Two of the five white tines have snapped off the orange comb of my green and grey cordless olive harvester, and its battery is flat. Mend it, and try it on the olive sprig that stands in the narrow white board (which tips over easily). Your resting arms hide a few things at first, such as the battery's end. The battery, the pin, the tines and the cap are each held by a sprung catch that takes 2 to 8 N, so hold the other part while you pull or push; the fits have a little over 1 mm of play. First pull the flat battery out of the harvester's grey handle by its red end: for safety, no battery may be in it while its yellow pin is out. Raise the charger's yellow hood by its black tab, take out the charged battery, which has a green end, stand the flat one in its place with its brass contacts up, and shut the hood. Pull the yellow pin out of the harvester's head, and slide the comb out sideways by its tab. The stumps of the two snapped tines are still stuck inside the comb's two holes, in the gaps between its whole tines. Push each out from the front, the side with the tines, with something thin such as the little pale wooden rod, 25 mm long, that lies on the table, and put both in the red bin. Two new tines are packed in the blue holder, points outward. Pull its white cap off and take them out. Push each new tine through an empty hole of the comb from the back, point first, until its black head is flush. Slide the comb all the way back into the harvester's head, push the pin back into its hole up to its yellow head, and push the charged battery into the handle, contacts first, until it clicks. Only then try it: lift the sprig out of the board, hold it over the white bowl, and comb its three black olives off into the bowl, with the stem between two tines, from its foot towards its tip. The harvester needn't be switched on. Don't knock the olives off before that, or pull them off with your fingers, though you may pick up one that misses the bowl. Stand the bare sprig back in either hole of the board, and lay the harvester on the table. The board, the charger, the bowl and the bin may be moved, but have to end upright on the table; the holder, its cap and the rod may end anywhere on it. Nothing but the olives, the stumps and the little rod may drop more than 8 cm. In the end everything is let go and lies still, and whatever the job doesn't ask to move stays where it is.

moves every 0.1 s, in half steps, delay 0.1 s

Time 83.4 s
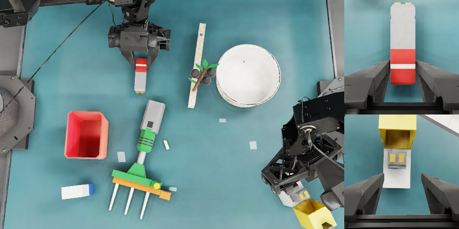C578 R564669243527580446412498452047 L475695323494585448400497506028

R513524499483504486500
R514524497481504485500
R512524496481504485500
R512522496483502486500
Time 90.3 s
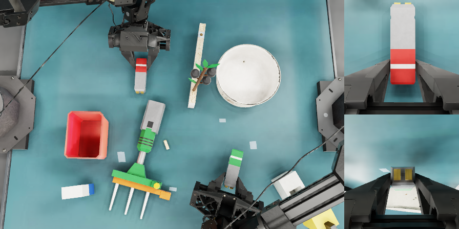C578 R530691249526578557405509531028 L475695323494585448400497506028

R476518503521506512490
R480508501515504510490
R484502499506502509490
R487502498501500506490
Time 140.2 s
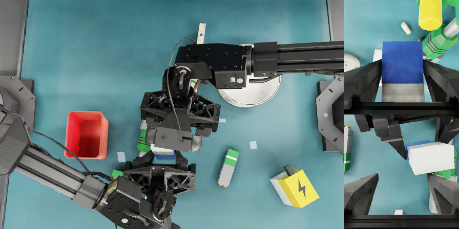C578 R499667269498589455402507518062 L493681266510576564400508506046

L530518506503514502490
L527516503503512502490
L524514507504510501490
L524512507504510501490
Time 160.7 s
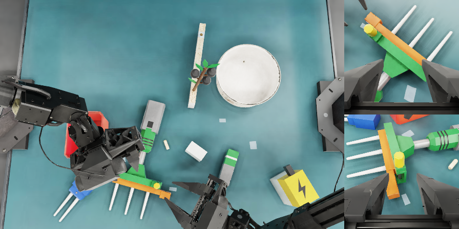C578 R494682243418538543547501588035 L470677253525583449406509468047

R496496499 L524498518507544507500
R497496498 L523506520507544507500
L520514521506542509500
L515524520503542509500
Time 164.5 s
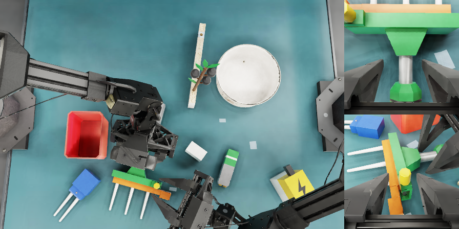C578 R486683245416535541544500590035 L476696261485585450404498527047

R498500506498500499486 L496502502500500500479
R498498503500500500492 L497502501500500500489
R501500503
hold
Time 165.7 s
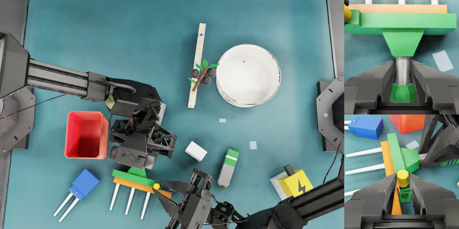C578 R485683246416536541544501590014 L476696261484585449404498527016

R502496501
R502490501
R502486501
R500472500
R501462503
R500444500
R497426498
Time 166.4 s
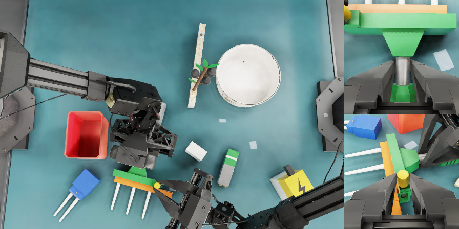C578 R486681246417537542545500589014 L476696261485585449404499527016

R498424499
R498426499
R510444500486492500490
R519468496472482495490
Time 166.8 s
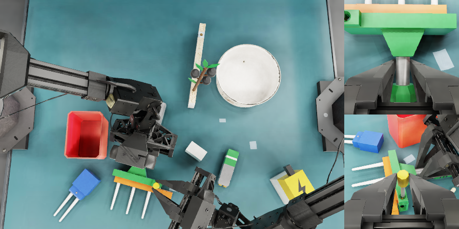C578 R486669246416537540543502590013 L476696261484585450404499527016

R532490500464476493490
R537504503465476491490
R545516501467474488490
R548522496468472486490
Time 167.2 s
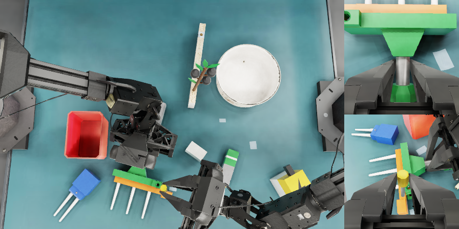C578 R492669245414547518530521593013 L476696261484585449404499527016

R554530495469472482490
R557538495470472480490
R557544498472472477490
R558546500476472474490
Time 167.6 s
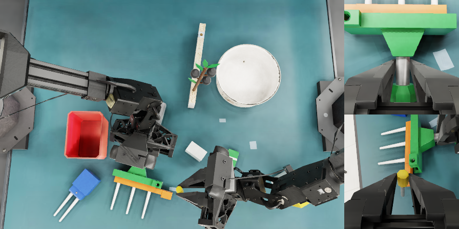C578 R502675243419558490517539590013 L476696261484585449404499527016

R557544502480474469490
R557544505482474466490
R557536502487476462490
R557534505494476459490
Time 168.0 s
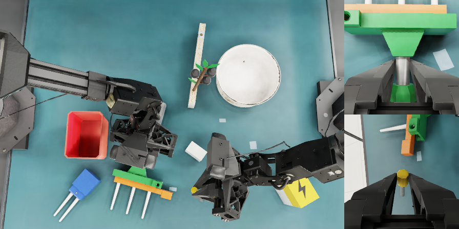C578 R511680242434570473513546588013 L476696261484585449404499527016

R559526499496480456490
R560520490496486456490
R557514480503488456490
R553510475507488457490
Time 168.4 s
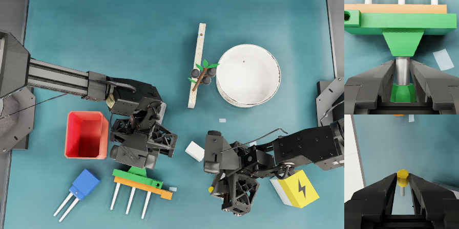C578 R521684242455583467519545588013 L476696261484585449404499527016

R549510470512490457490
R550512466512492457490
R547520466513496456490
R542522466513498456490
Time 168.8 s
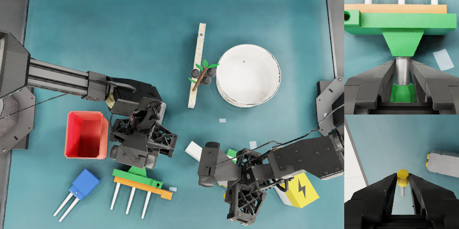C578 R530685237478594472526533591013 L476696261484585449404499527016

R539526471513502456490
R536526471513504456490
R533526476513506456490
R531526475513506456490
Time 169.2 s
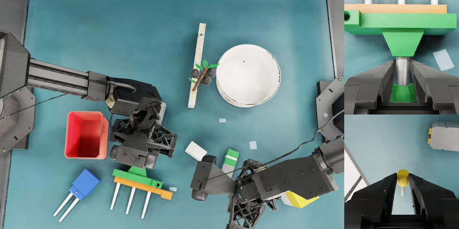C578 R536689234503598480536518592013 L476696261484585449404499527016

R531526475513508456490
R529526479512508460490
R522518481507504471490
R515518486504502483490
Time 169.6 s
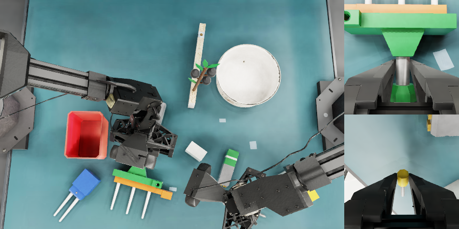C578 R541693232523596487542502591013 L476696261484585449404499527016

R508518488500500493490
R506520492
R504520491
R506522492
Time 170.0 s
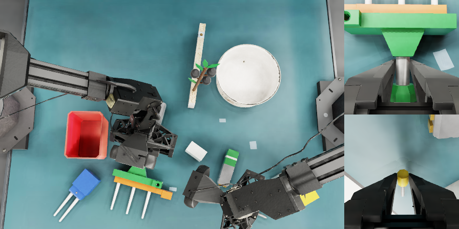C578 R541695232525596488543500590013 L476696261484585449404499527016

R506522492
R509518494
R510512492
R512508493
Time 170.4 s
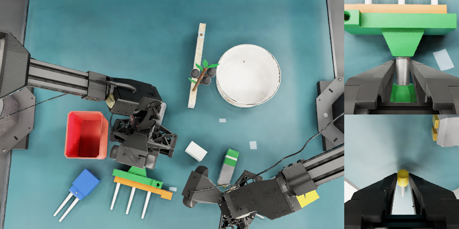C578 R540697231524596488543501590013 L476696261484585449404499527016

R512508493
R512508493
R512508493
R509506497
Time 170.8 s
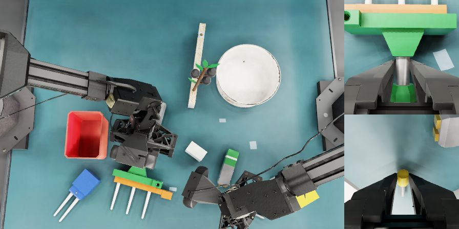C578 R541698231525596487543501590013 L476696261484585449404499527016

R506504499
R504502501
hold
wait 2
R502502501500500500519
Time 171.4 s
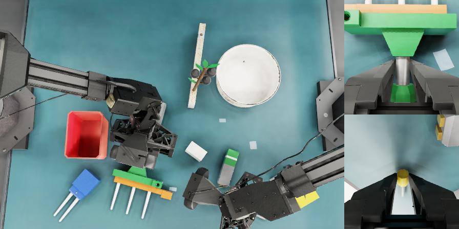C578 R541698231526596487542500591013 L476696261484585449404499527016

R500500500500500500519
R500500500500500500515
R500498500
hold
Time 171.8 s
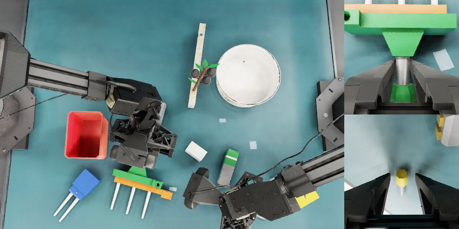C578 R542698231526596487542500591031 L476696261484585449404499527016

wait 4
R500474500
R500450500
R487440501506498516500
R469442499510496531500
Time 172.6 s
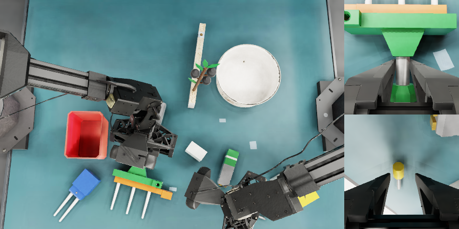C578 R543694232527596490542498591031 L476696261484585449404499527016

R451452501514494541500
R437462503514494543500
R420468508513494545507
R406472511513494545507
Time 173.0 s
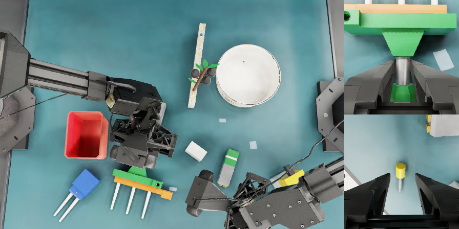C578 R535689233505600500539498592034 L476696261484585449404499527016

R398474511513494545500
R398476511513494545500
R426484506508494532500
R428488507509494530500
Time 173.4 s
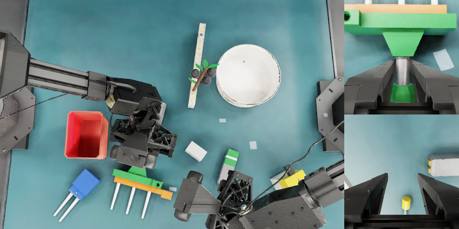C578 R520687236483598507536499593037 L476696261484585449404499527016

R417488509511494534500
R429488505510496528500
R425486507510494531500
R418484507511494534500
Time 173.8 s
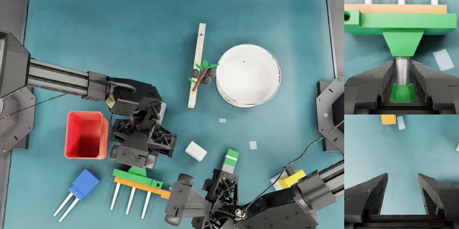C578 R509686238467594513533498594037 L476696261484585449404499527016

R427486504507496529500
R435488504508496527500
R441492506509496526500
R443490505508496524500
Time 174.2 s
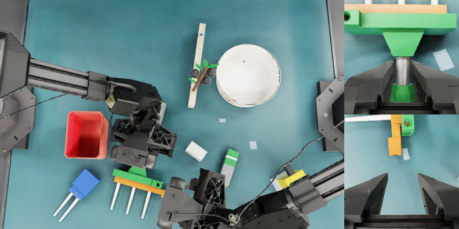C578 R500687240454587518531496595037 L476696261484585449404499527016

R450488502507496522500
R461486500503498517500
R469490499502496516500
R471494500503496517500
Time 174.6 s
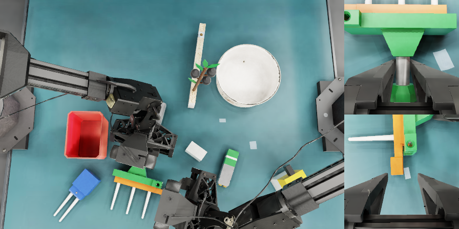C578 R495687240446582520529496596037 L476696261484585449404499527016

R473498501504494515500
R479504503505494513500
R482506502505494513500
R482506502505494513500
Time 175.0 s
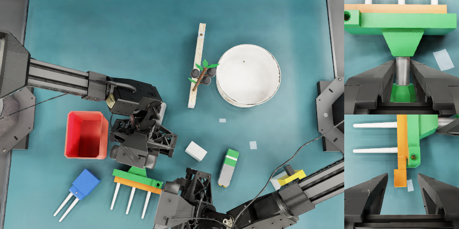C578 R491687241439577521527495596037 L476696261484585449404499527016

R487504501505496511500
R494498498503496507500
R497498498
R497496498
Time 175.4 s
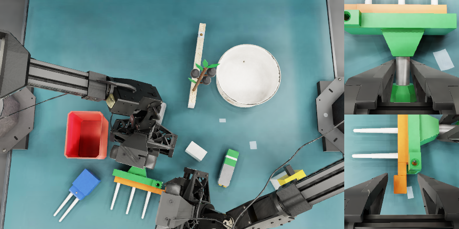C578 R489688241436574521526494596037 L476696261484585449404499527016

R497496498
R497496498
R498496499
hold
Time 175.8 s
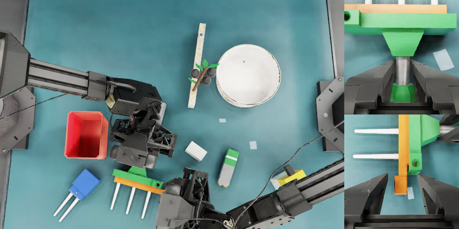C578 R489688241435573521525494597037 L476696261484585449404499527016

hold
R501510498
R503520499499500497500
R508528496
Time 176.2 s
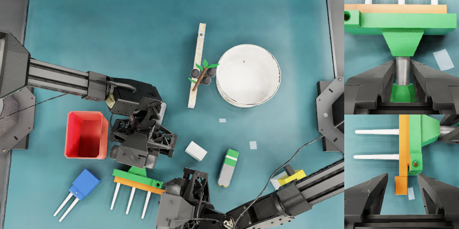C578 R489689240435573521525495597037 L476696261484585449404499527016

R508534498
R506528499
R503524499
R500516500
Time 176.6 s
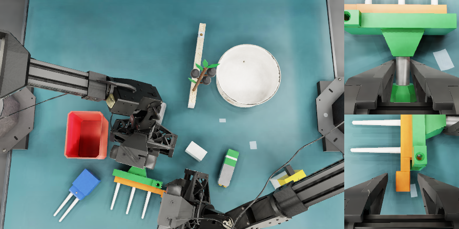C578 R490693240436574521525495597037 L476696261484585449404499527016

R501512503
R501508503
R501506503
R501504503
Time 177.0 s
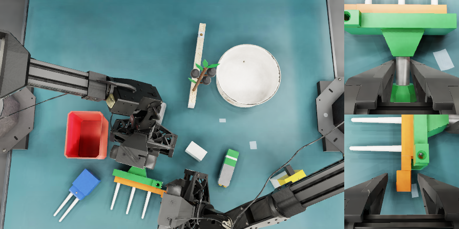C578 R490694240436574521525495597037 L476696261484585449404499527016

R502504501
R500504500500500500487
R502504501498500499487
R500500500500500500492
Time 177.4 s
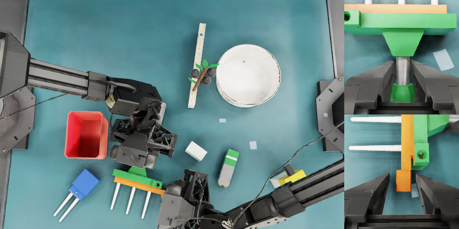C578 R490695240436574520525495597026 L476696261484585449404499527016

hold
hold
hold
R499500502500500500482
R500500500500500500482
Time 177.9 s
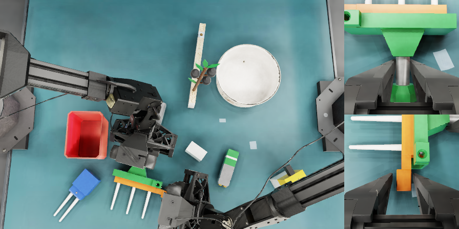C578 R490695240436574521525495597018 L476696261484585449404499527016

R499500502500500500490
R499500502500500500490
R500500500500500500490
R507500497
R515500496
R526500494
